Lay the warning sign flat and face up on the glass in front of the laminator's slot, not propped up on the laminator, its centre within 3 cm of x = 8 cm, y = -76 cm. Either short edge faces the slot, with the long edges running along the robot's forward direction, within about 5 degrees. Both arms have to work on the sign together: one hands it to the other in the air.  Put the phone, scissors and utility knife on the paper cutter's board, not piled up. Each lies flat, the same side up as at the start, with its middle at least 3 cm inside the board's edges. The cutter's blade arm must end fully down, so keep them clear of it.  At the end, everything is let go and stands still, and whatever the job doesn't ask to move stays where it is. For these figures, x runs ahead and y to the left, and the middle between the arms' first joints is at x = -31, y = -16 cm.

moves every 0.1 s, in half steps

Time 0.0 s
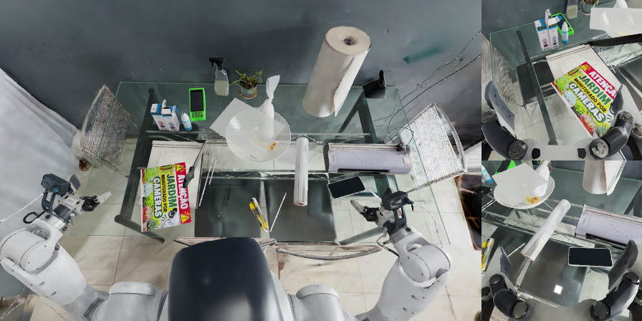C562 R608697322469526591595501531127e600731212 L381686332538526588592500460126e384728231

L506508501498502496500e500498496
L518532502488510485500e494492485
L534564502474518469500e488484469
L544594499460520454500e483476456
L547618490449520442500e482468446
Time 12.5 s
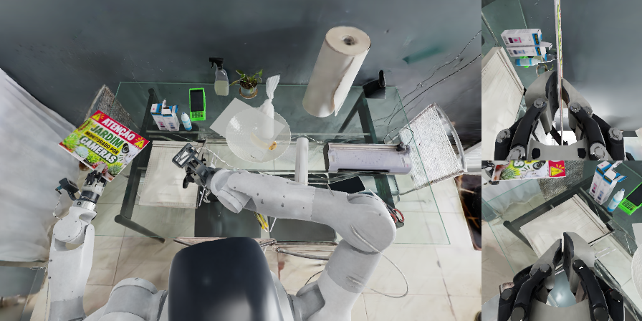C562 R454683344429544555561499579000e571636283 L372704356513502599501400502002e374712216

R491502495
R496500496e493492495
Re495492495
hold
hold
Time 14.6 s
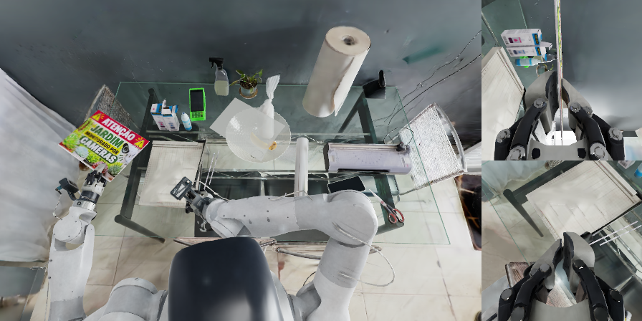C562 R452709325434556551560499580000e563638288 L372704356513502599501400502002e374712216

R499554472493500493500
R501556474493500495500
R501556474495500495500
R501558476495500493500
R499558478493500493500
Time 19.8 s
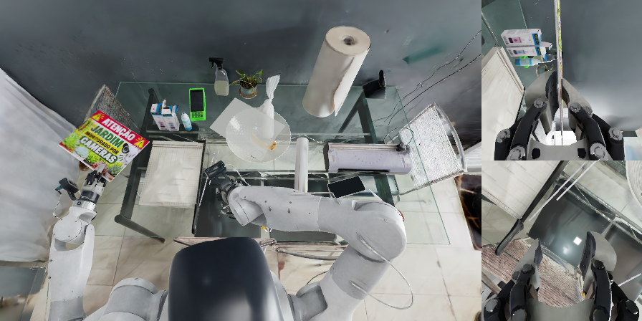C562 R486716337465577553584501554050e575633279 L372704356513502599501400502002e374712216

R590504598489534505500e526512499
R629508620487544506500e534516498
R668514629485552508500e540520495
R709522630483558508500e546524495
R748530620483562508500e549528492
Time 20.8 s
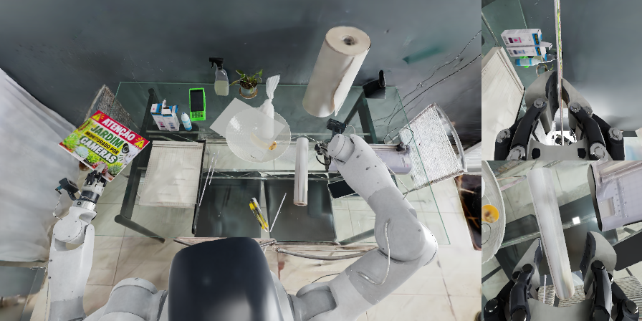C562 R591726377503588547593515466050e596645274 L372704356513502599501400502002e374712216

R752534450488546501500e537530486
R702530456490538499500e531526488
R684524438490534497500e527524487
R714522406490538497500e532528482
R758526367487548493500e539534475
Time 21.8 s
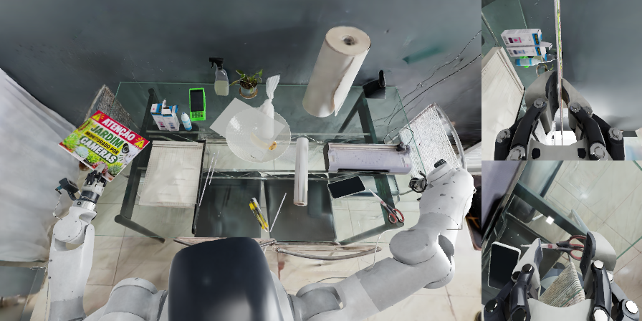C562 R681734333529593521558501418050e610657266 L372704356513502599501400502002e374712216

R520502480e504502496
R502502496
hold
hold
hold
R500508502
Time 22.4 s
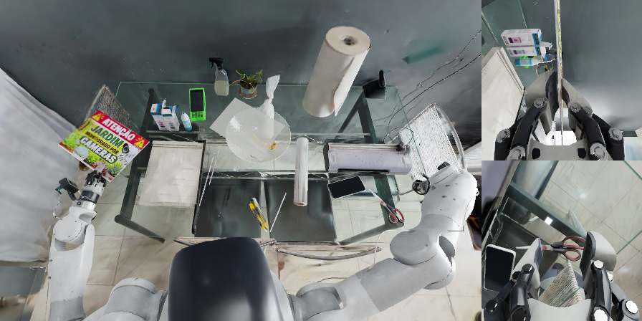C562 R683734331529593520557500418050e610658265 L372704356513502599501400502002e374712216

R500518502
R496540502
R494554503
R492562501498498500500
R494562503
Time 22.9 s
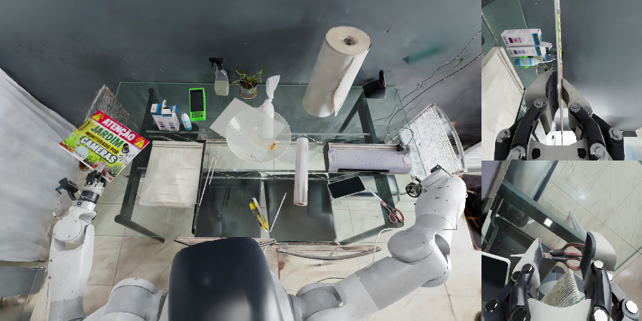C562 R682744332530593520557500418050e611662267 L372704356513502599501400502002e374712216

R492564503500496502500
R494564503
R496562500
R496562502
R496560500
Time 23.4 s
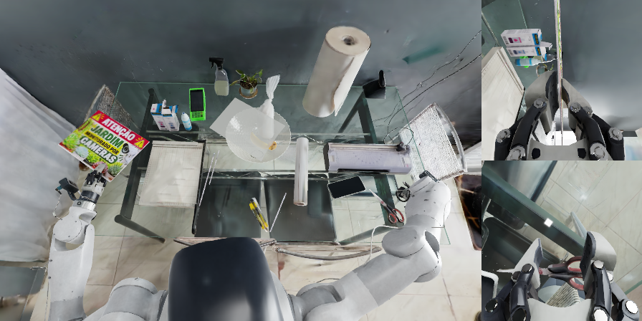C562 R682759333529593521558501419050e612668269 L372704356513502599501400502002e374712216

R498556498
R491540493
R484526488
R471512479
R462508472
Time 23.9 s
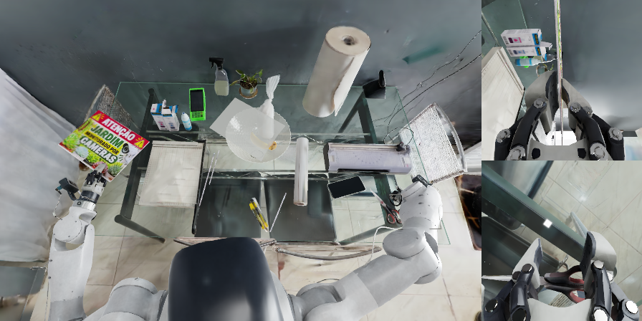C562 R678765331530593522558500419050e613668267 L372704356513502599501400502002e374712216

R454506467
R452506465
R454504467
R456502467
R471476477498498502505
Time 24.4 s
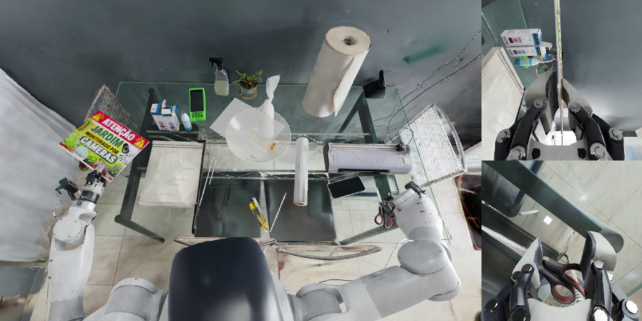C562 R668765323529593521558500419051e614659259 L372704356513502599501400502002e374712216

R484452488498498500505
R498428502500500498535
R500424502500500500533
R504440502502500498533
R504458502502500498516
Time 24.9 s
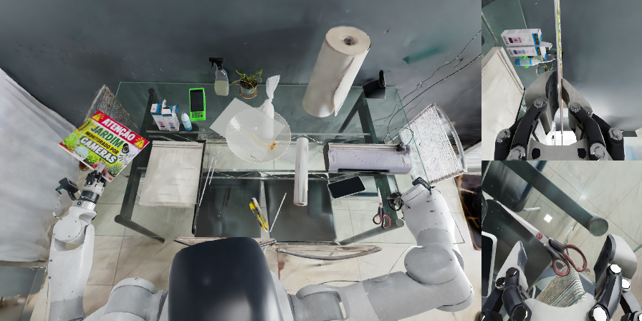C562 R667750323529593521559500419094e611650255 L372704356513502599501400502002e374712216

R500482498500500500508
R500492500
hold
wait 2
R506500499500494496500e500498500
R521504493501480488500e501498494
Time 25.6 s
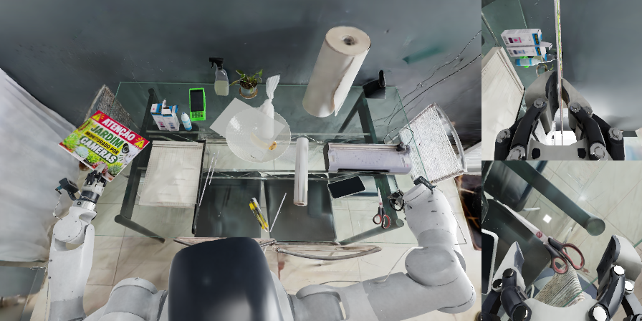C562 R669749323531592523562499421098e611649254 L372704356513502599501400502002e374712216

R531508490503462477500e504496483
R522516483505448475500e505494473
R496528480506440483500e506494467
R465538474507436493500e506496465
R434544468508438503500e506498465
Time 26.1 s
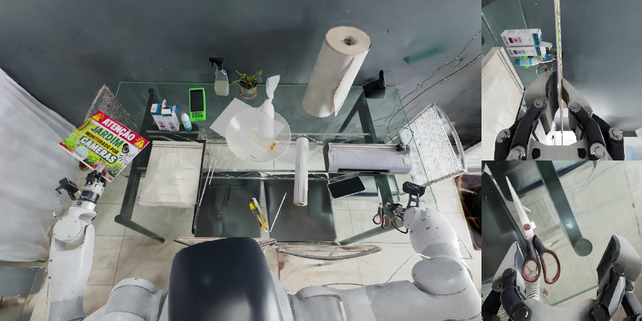C562 R670753320530585543590490457098e612648248 L372704356513502599501400502002e374712216

R417544460507446511500e504498469
R419536461506460515500e503498475
R446522472503476512500e502500484
R476508487501492506500e501500492
R494502497
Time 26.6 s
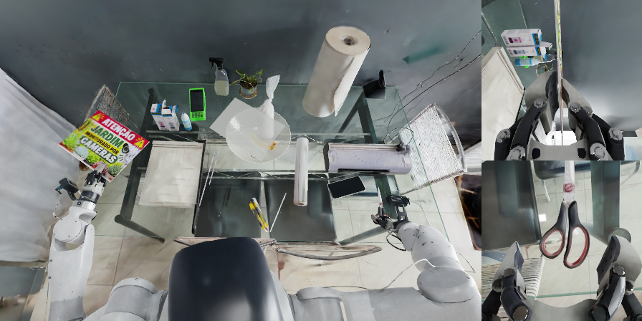C562 R655760313507585553599500487098e613648243 L372704356513502599501400502002e374712216

hold
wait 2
R502510502
R502520502
R502528500
R500530500
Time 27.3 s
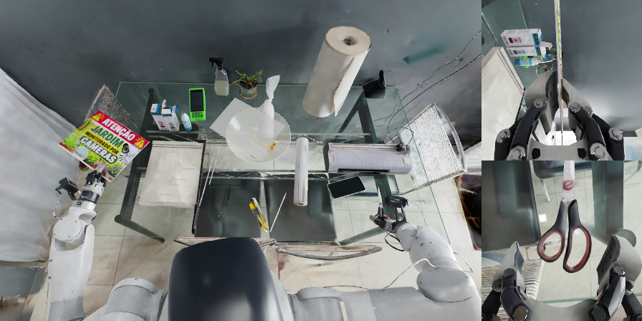C562 R655763313507585553599500486098e614650243 L372704356513502599501400502002e374712216

R500524500
R500514500
R500506500500500500460
R500502500500500500460
R494504499498500502460
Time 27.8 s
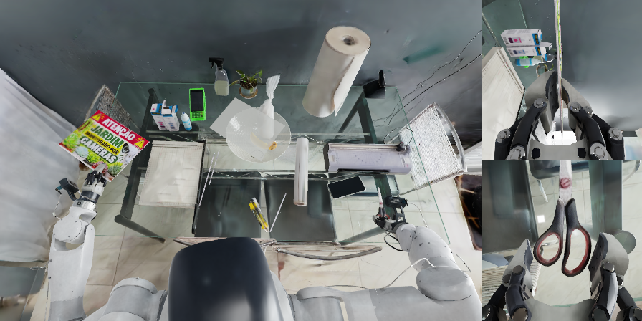C562 R656765314509584553599499486075e615652244 L372704356513502599501400502002e374712216

R490508497498500502460
R490506497498498502460
R490506497498498502460
R490494497
R490484499
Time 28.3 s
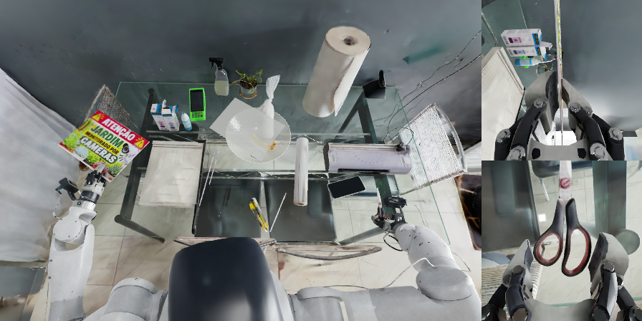C562 R655765313508585552599500486075e614650244 L372705356513502599501400502002e374712216

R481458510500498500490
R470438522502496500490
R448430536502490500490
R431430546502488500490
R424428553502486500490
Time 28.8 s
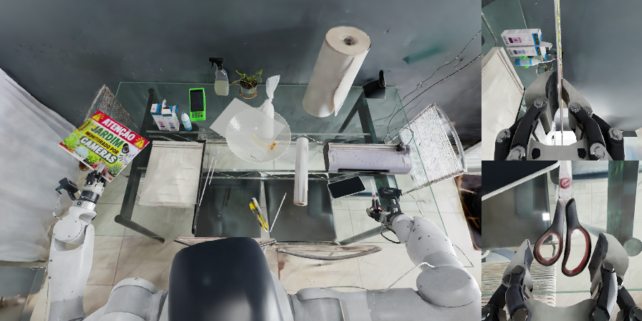C562 R643751320503585552600500493075e607640243 L372705356513502599501400502002e374712216

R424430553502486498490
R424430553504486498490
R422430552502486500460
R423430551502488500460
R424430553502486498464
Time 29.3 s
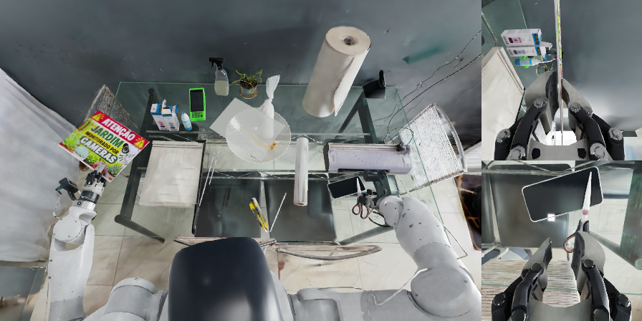C562 R623734332498585552600500504016e599631243 L372705356513502599501400502002e374712216

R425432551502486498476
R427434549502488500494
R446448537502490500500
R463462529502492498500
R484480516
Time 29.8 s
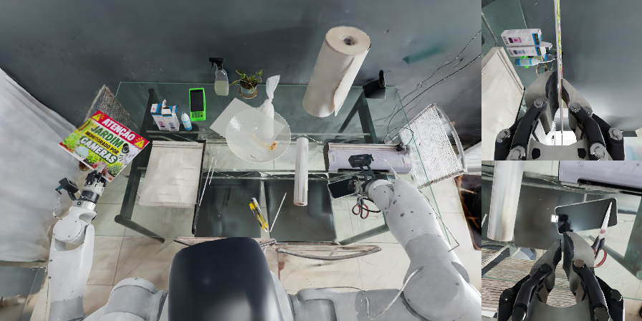C562 R610723340493585552599500512000e594627245 L372705356513502599501400502002e374712216

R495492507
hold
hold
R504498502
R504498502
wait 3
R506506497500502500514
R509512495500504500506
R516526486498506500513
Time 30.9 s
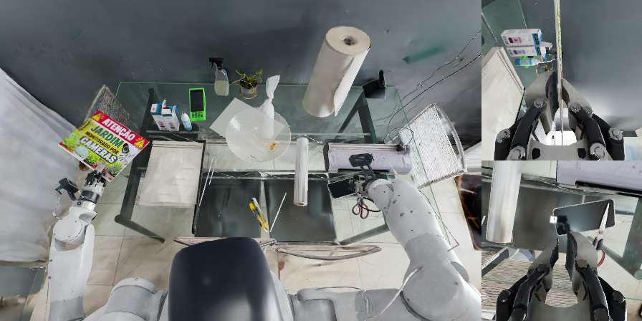C562 R611723340495585553599499511008e594627245 L372705356513502599501400502002e374712216

R524538481496506500508
R529544476496508500520
R531546476496508498514
R531548476496508498521
R531548476496508500514
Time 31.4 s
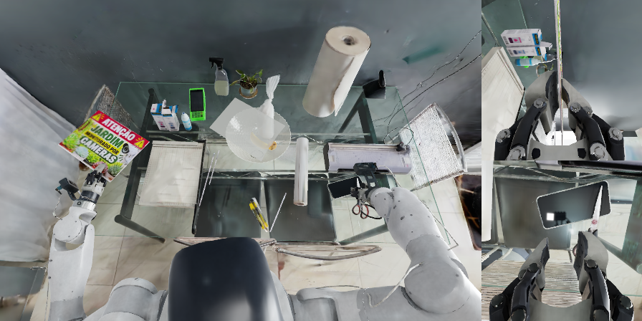C562 R619734335499586551600498504036e597630246 L372705356513502599501400502002e374712216

R531546476496510500521
R533546476496510500514
R531546476496508500521
R533546476496508500514
R533546476496508498520
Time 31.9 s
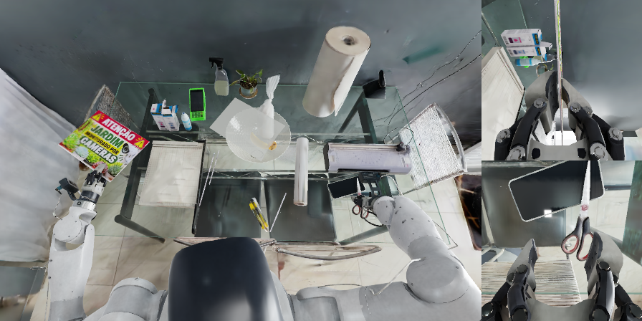C562 R627744330504588548600498497067e601634248 L372705356513502599501400502002e374712216

R533546476496510498514
R528546479496508500521
R522542483496506500514
R517532488496504500508
R509526493
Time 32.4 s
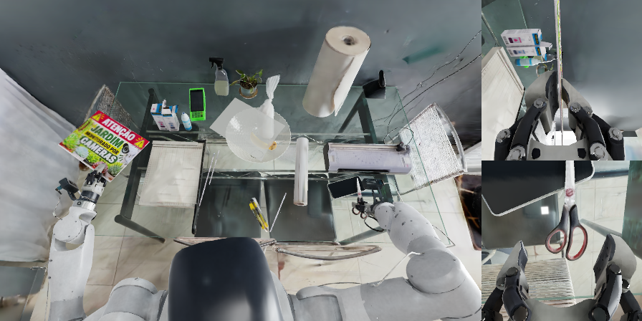C562 R633753326507589545600497492089e604638251 L372705356513502599501400502002e374712216

R505526495
R502524496500502500500
R500518498
R498516500
R498512500
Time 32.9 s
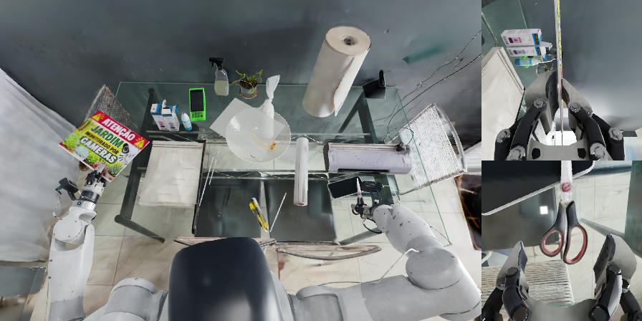C562 R634758325507589545600496491089e606641252 L372705356513502599501400502002e374712216

R498510500
R498510502
R498512500
R498510502
R496506502
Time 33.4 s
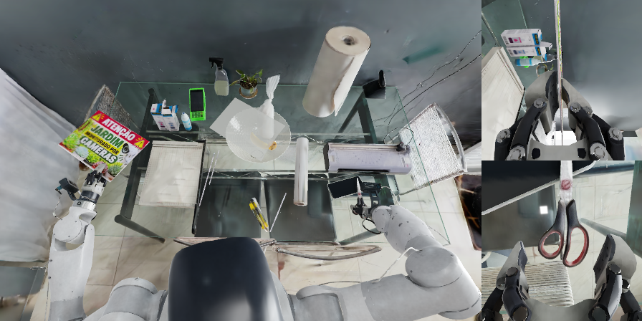C562 R634760325507589545600496491089e607642253 L372705356513502599501400502002e374712216

R496504502
hold
hold
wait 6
R502504498
R502508498500496500500
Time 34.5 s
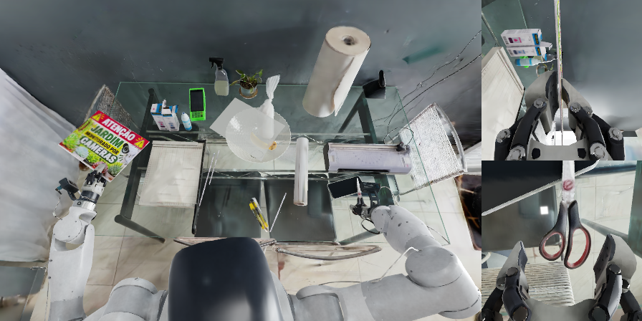C562 R634761325507589545600497491089e607643253 L372705356513502599501400502002e374712216

R502510496
R504510496500496500500
R504510496
R504512498
R502512498
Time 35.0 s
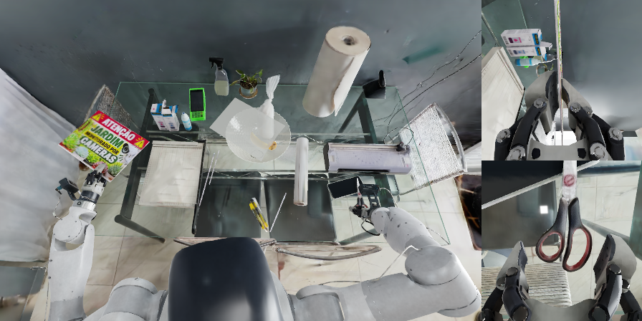C562 R634764324506589545600497494089e608645253 L372705356513502599501400502002e374712216

R500506500
R500506500
R500508502
R502508500
R502506500
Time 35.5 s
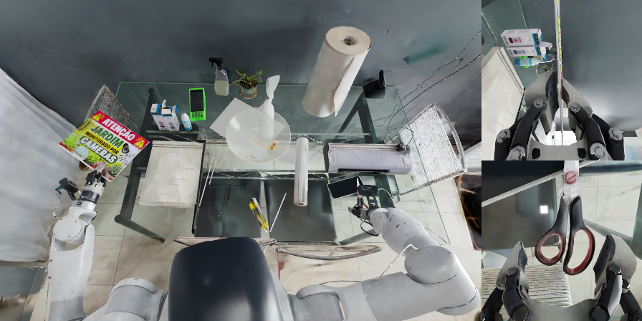C562 R634766324506589545600497494089e609646254 L372705356513502599501400502002e374712216

R502506500
R502506500
R502508500
R500500500
R500500500
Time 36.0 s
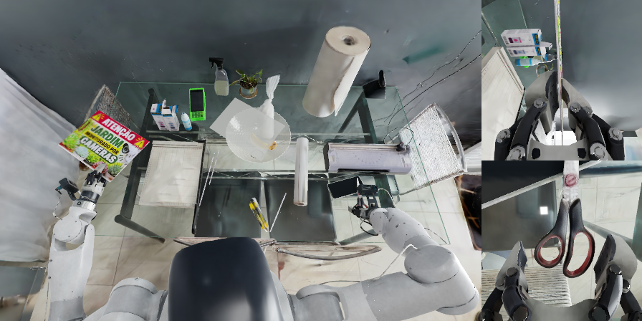C562 R634766325506589546600497494090e609646254 L372705356513502599501400502002e374712216

hold
hold
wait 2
R501498494
R501494488500502500500
R499494488500502500460
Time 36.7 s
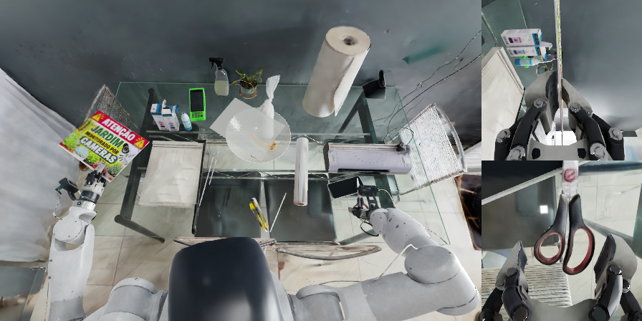C562 R634766324506589545600497493084e609646254 L372705356513502599501400502002e374712216

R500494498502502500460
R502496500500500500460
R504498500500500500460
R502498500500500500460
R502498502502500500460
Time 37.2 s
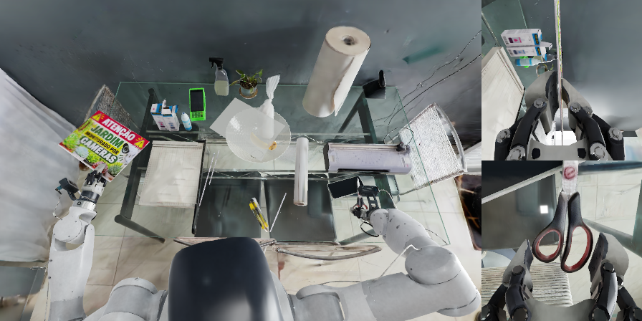C562 R634765323506589545600497493075e608645253 L372705356513502599501400502002e374712216

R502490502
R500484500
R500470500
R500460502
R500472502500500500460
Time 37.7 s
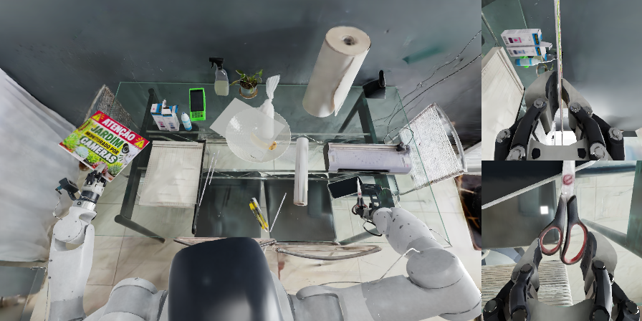C562 R634760324506589546600497493044e607642252 L372705356513502599501400502002e374712216

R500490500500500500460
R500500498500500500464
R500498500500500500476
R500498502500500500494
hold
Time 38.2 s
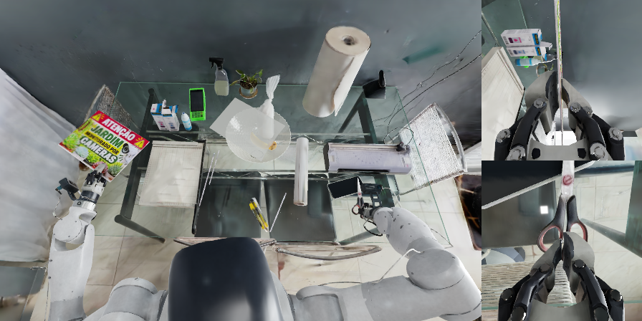C562 R634759323506589546600497493000e607642252 L372705356513502599501400502002e374712216

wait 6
R501500506500496500514
R501502512500494502509
R503504524500488502524
R504506532498482502517
R506504536500482502530
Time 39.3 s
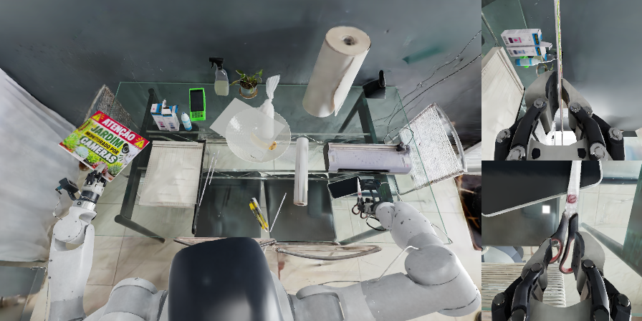C562 R635759329500589546600498503029e608644254 L372705356513502599501400502002e374712216

R506504532500486500521
R505504522500488500512
R502506518500490502520
R504508514498492502518
R503508512498494500511
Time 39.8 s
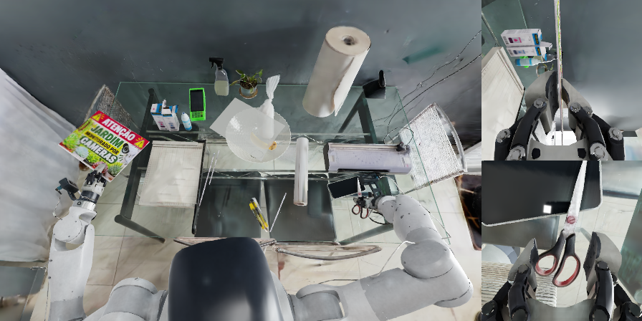C562 R635759335495589546599499513061e609649257 L372705356513502599501400502002e374712216

R503508510500494500500
R501508508
R503510506
R500512504500498500500
R500512500
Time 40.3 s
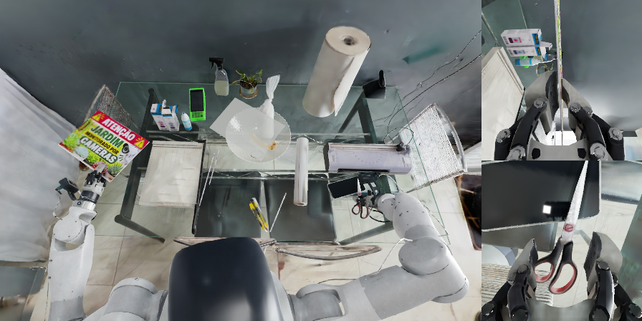C562 R636761337493589546599499516062e610651259 L372705356513502599501400502002e374712216

R500508498
R500504498
R500504498
R500504498
R500504498
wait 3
R502504498
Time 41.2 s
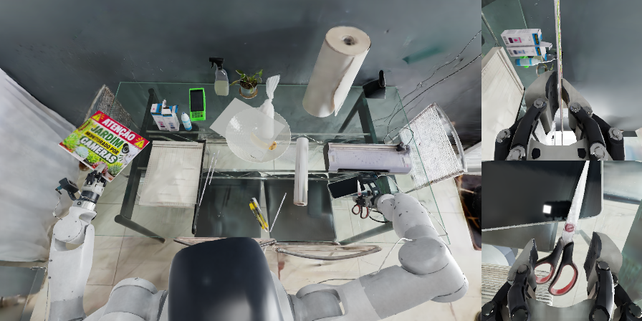C562 R636762337493589546599500516062e610652259 L372705356513502599501400502002e374712216

R502508498
R502510496
R502510498
R502510500
R502510500
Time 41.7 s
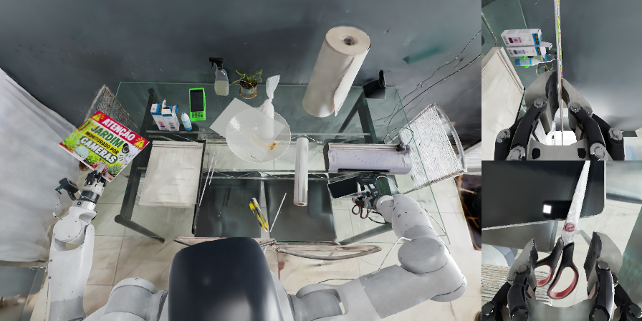C562 R636764336493589546599500516062e611653260 L372705356513502599501400502002e374712216

R502508500
R502506500
R500506500
R500506500
R500508500
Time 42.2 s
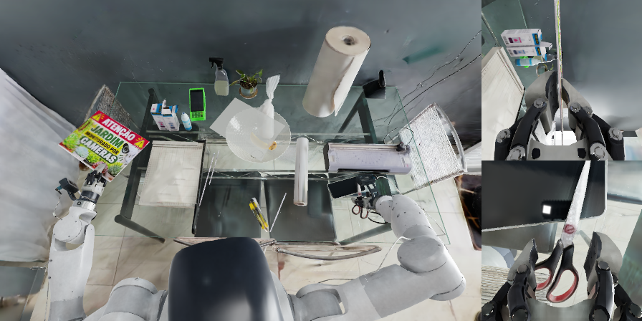C562 R636765337493588546599499516062e611654260 L372705356513502599501400502002e374712216

R500500500
R500500500
hold
hold
hold
hold
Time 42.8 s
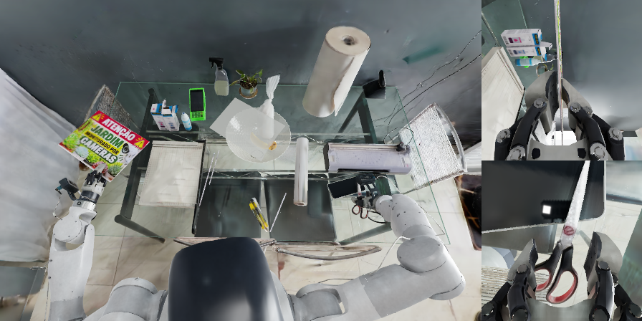C562 R636765337493589546599499516062e611654260 L372705356513502599501400502002e374712216

R500500496500498500460
R499502494498498500460
R500500500500500500500
R500500500500500500518
R500500500500500500519
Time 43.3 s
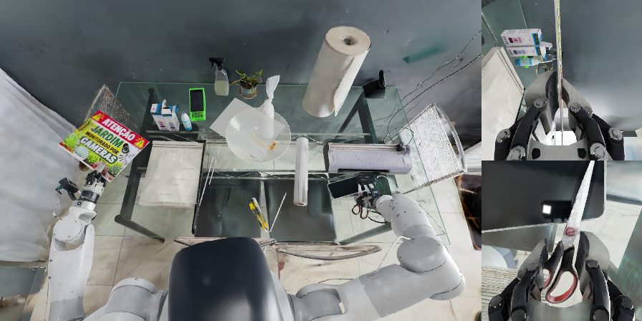C562 R636765337493589546599499516041e611654260 L372705356513502599501400502002e374712216

R502500500500500500514
hold
hold
hold
hold
R500500500500500500460
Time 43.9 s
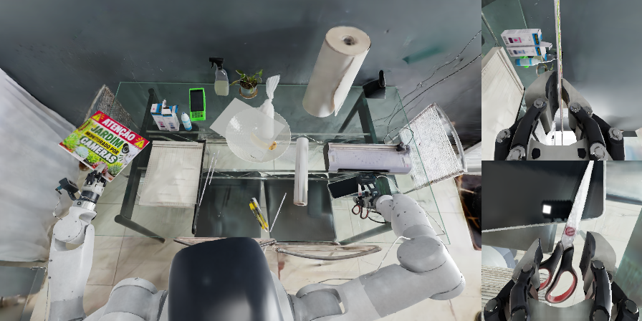C562 R636765337493589546599499516043e611654260 L372705356513502599501400502002e374712216

R500498500500500500460
R500498500500500500464
R500498500500500500470
R500498500500500500470
R500498500500500500470
R500494500
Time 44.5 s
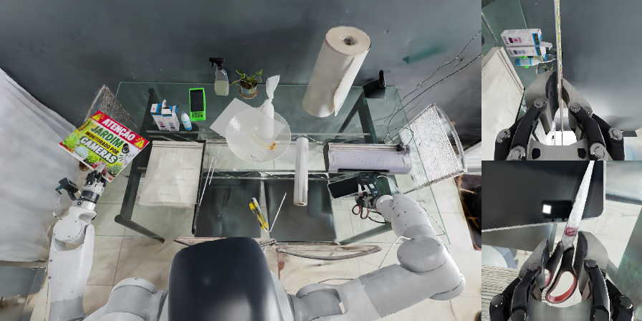C562 R636765337493589546599500516031e611653260 L372705356513502599501400502002e374712216

R500490500
R500484502
R500480502
R500484502
R500492502
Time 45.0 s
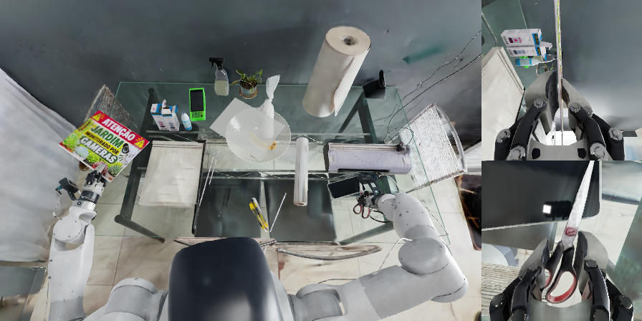C562 R636762337493589546599500516031e610651259 L372705356513502599501400502002e374712216

hold
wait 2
R500486500
R500472500
R500446502
R500426502
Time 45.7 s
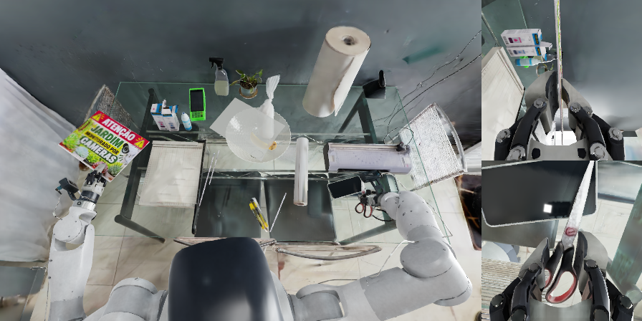C562 R636754336492589545599500516031e608647257 L372705356513502599501400502002e374712216

R493416507
R483416510502498500490
R452420518502492500490
R428424525502488498490
R411426531502486500490
